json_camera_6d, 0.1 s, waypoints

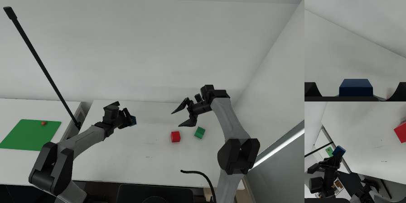R 127 91 735, -76 34 55, 50 85 16, 74. L -131 127 874, 34 -16 93, 85 -36 -38, 45. Camera 853, 2 -69 -72
{"right": {"position": [0.127, 0.091, 0.735], "rotation": [0.415, -0.391, 0.821, 0.497, 0.854, 0.155], "gripper": 0.074}, "left": {"position": [-0.131, 0.127, 0.874], "rotation": [-0.397, -0.918, -0.018, 0.853, -0.362, -0.376], "gripper": 0.045}}

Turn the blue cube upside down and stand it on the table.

{"right": {"position": [0.099, 0.086, 0.738], "rotation": [0.353, -0.196, 0.915, 0.364, 0.930, 0.058], "gripper": 0.074}, "left": {"position": [-0.095, 0.108, 0.832], "rotation": [-0.498, -0.859, -0.115, 0.715, -0.333, -0.614], "gripper": 0.000}}
